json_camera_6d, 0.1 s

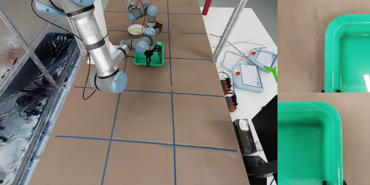R 81 -241 1335, 1 59 80, -10 80 -59, 26. L 114 -491 1510, 3 58 81, -10 81 -58, 22. Camera 982, -2 -59 -81
{"right": {"position": [0.081, -0.241, 1.335], "rotation": [0.995, 0.075, -0.073, -0.104, 0.801, -0.589], "gripper": 0.026}, "left": {"position": [0.114, -0.491, 1.510], "rotation": [0.994, 0.069, -0.081, -0.103, 0.809, -0.578], "gripper": 0.022}}

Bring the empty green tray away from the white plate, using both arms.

{"right": {"position": [0.079, -0.236, 1.335], "rotation": [0.995, 0.072, -0.071, -0.100, 0.802, -0.589], "gripper": 0.000}, "left": {"position": [0.111, -0.485, 1.512], "rotation": [0.994, 0.070, -0.079, -0.103, 0.809, -0.578], "gripper": 0.000}}
